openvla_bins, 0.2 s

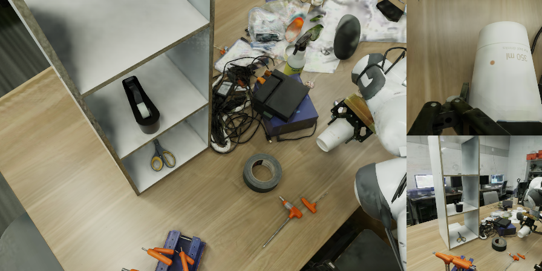R 467 -8 1163, -39 57 72, -59 -76 28, 81. Camera 1115, -1 -45 -89

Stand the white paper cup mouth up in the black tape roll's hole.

116 124 107 146 98 103 235
